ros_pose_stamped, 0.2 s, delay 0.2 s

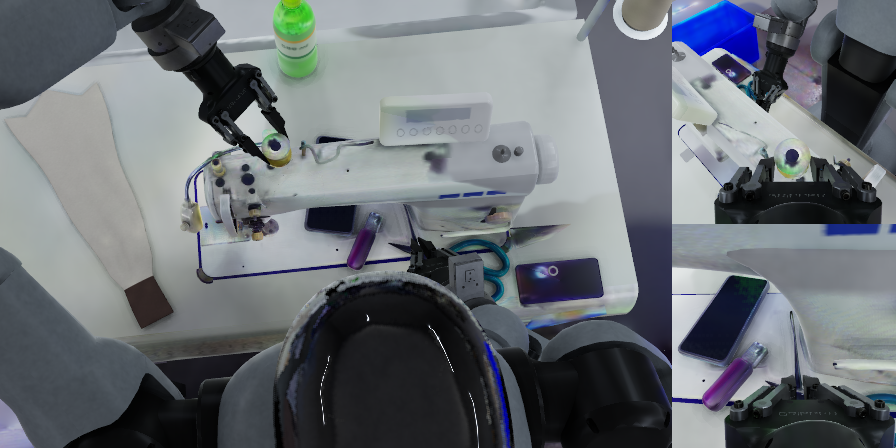R 269 -125 37, 65 15 -74, 10 -99 -11, 9. L 357 73 284, -44 -44 -79, -69 72 -2, 38. Camera -5 31 1259, 25 -3 -97, -10 -99 0
right_pose: {position: {x: 0.2688, y: -0.1254, z: 0.0371}, orientation: {x: -0.933, y: -0.030, z: -0.352, w: 0.069}}
right_gripper: {position: 0.0088}
left_pose: {position: {x: 0.3566, y: 0.0735, z: 0.2839}, orientation: {x: 0.348, y: -0.879, z: 0.130, w: 0.300}}
left_gripper: {position: 0.0375}

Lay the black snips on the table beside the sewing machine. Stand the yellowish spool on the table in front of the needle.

right_pose: {position: {x: 0.2669, y: -0.1231, z: 0.0399}, orientation: {x: -0.932, y: -0.037, z: -0.352, w: 0.073}}
right_gripper: {position: 0.0000}
left_pose: {position: {x: 0.3458, y: 0.0776, z: 0.2836}, orientation: {x: 0.360, y: -0.875, z: 0.134, w: 0.295}}
left_gripper: {position: 0.0000}
